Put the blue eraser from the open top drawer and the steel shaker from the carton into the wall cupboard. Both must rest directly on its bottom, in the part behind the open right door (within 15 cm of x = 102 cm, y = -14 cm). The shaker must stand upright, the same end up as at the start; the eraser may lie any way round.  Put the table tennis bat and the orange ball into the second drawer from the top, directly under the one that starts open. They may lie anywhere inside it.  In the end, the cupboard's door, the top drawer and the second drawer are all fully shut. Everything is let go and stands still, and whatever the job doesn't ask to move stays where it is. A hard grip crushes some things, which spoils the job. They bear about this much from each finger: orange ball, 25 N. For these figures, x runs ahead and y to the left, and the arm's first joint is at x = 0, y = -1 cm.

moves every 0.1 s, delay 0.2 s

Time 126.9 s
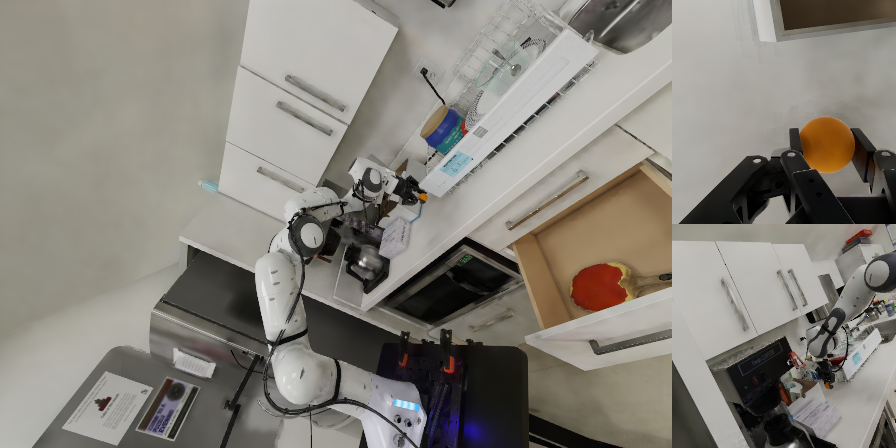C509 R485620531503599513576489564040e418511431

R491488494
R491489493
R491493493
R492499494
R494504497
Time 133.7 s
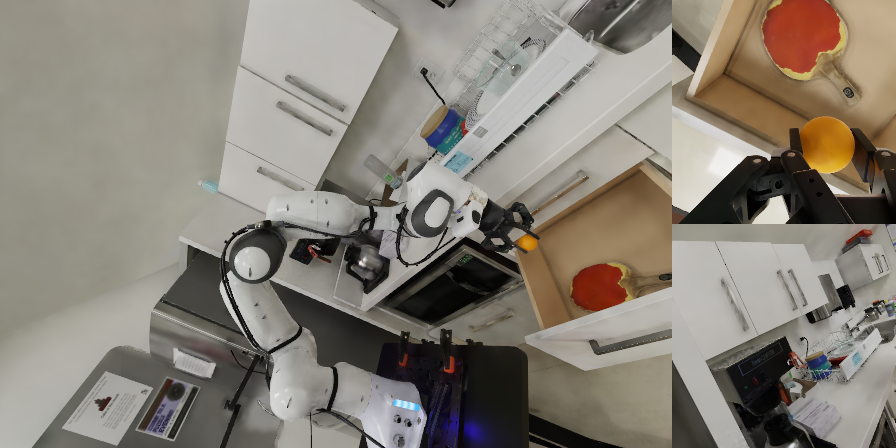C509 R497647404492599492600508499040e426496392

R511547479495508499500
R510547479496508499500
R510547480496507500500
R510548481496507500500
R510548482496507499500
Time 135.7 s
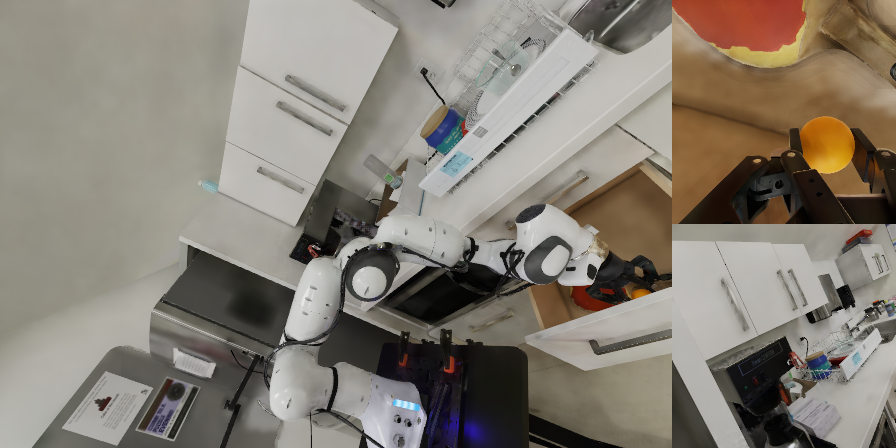C509 R501712384487598484597510479040e442553391

R503517497
R501516497
R500515497
R500513497
R501512498
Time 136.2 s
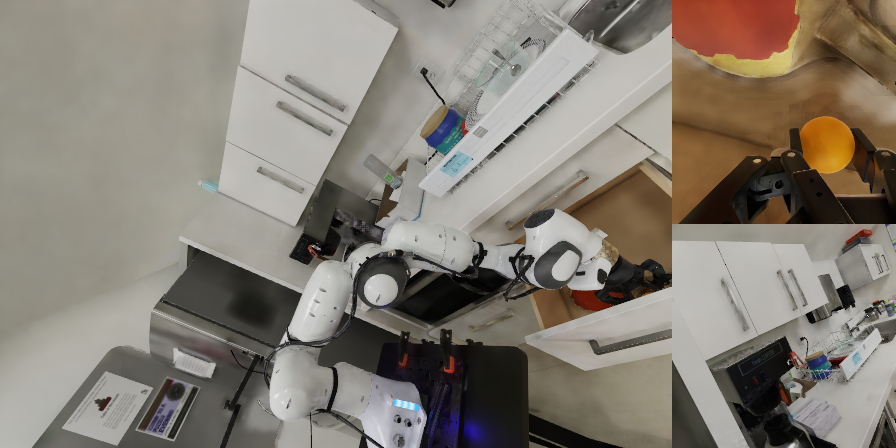C509 R502718383488598484597509479040e442559390

R501512498
R501510498
R500507498
R499504498
R499502498
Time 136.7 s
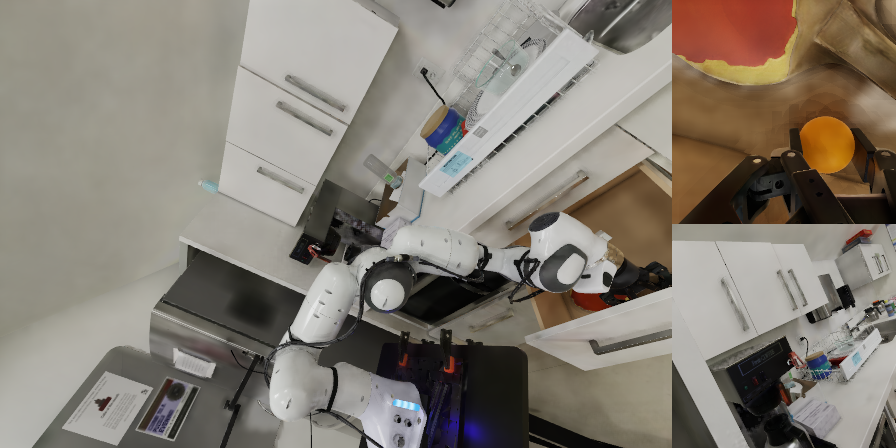C509 R502721383488598484597508479040e441563390

R499501498
R498501498
R498501498
R498501499
hold
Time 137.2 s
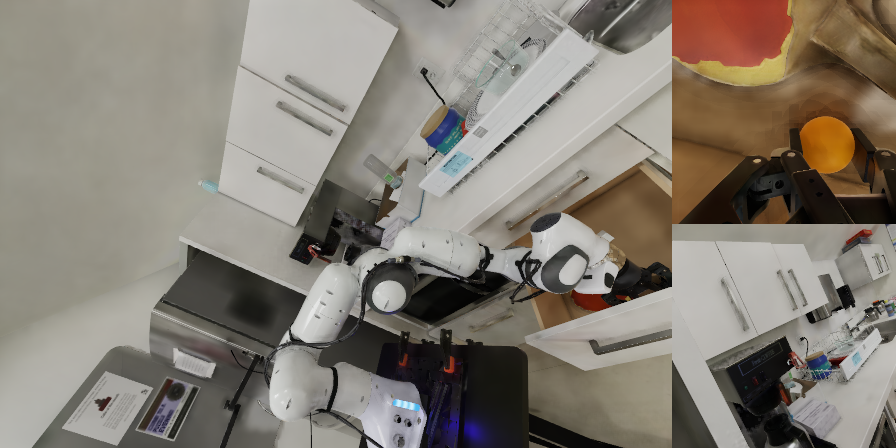C509 R502721383489598484597508477040e441564389

hold
hold
hold
hold
hold
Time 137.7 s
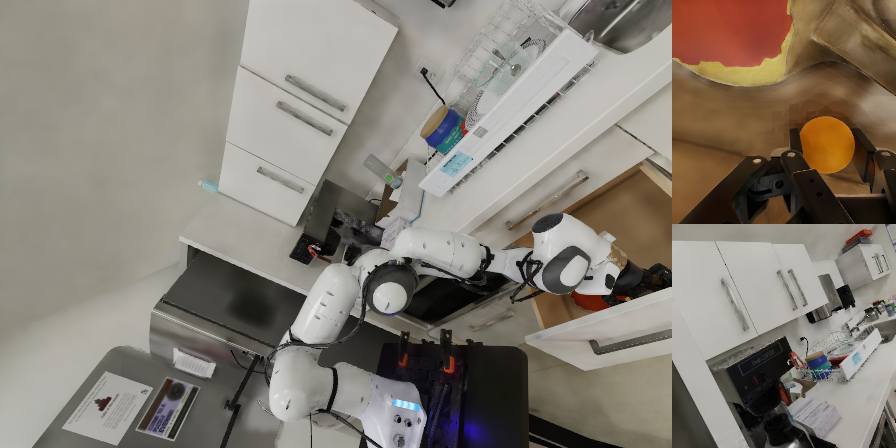C509 R502722383488598485597508476040e441564389

hold
hold
R500500500500499500512
R500500500500500500512
R500500500500500500511
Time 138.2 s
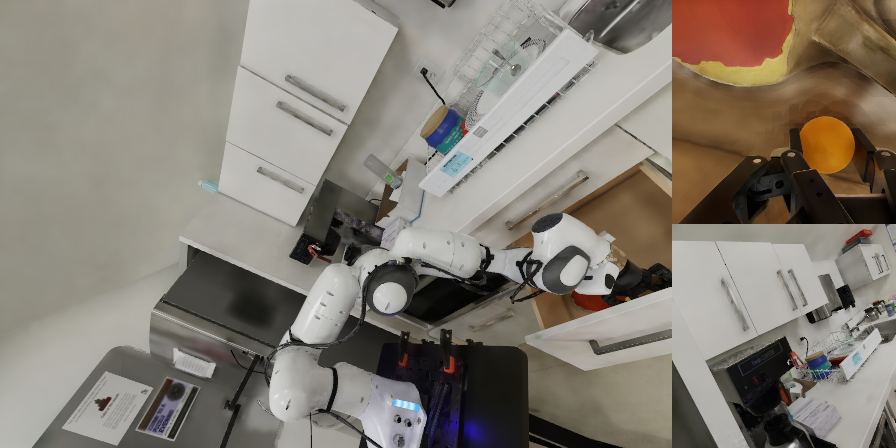C509 R502722383488598485597508477041e441564389

hold
R500488500
R500475500
R499454501504499502495
R496434502508498504495
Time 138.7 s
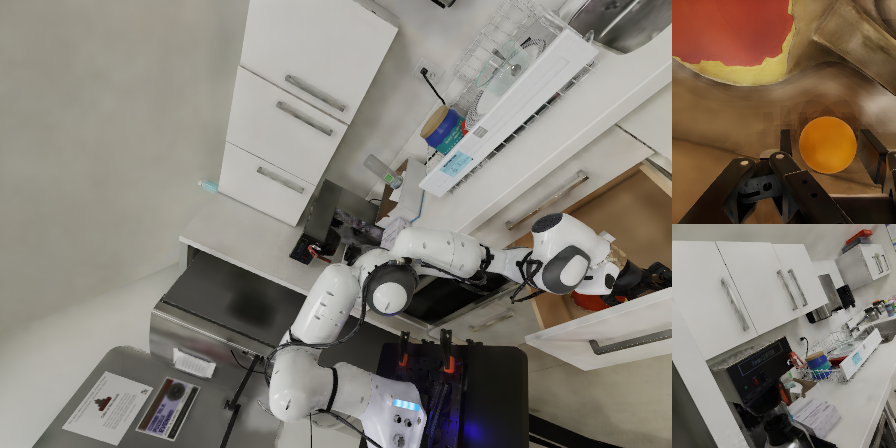C509 R502721383488598485597508477052e441561387

R492419502514495507486
R486410502519492511491
R483430501515493509483
R480431502517492509491
R477432506519491510492
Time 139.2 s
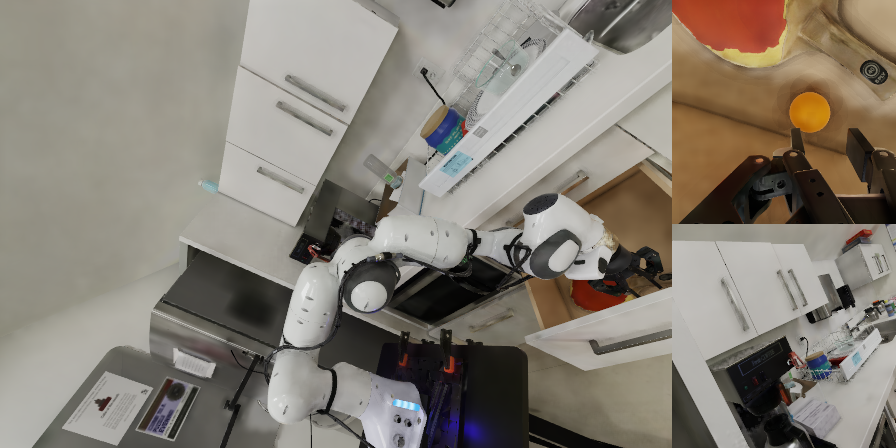C509 R506699383483599498597516481037e442545378

R473432505522493510491
R473431499525496509491
R469445487525503506487
R465460478524508504494
R461478473521512502491
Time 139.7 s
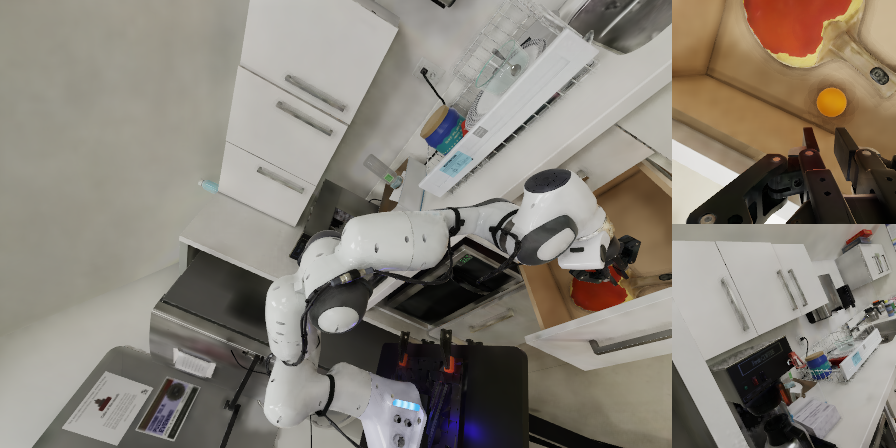C509 R502677381473594521595529490019e438530361

R460488473519515501500
R461493474518516500492
R465494475517517499495
R469501477516517499492
R472508478515516498500
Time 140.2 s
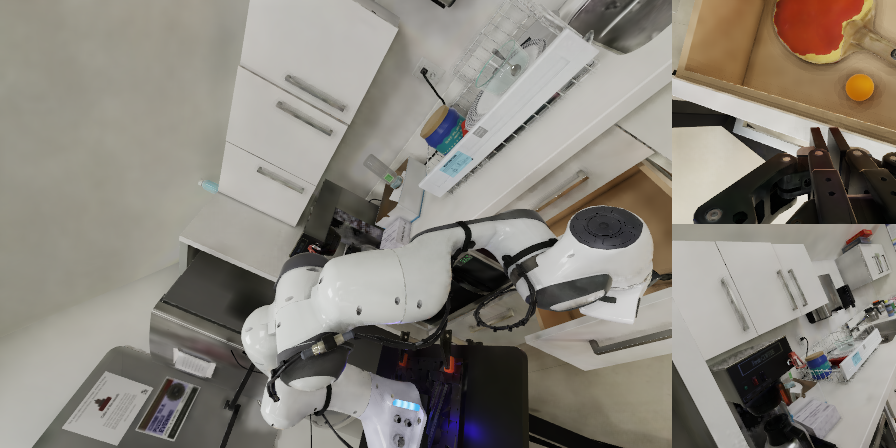C509 R491673366478586546592534479005e428526341

R480523489512512498500
R486535499510509498500
R495544511506505498500
R504549517504503498500
R511543523502502498500
